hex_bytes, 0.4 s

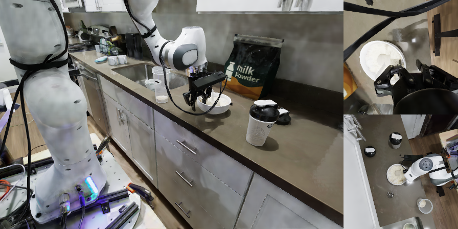R 131 382 714, 17 98 8, -89 18 -42, 54. Camera 432, 0 51 86, 100 0 0

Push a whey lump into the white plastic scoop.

7F976C81B80080080060B
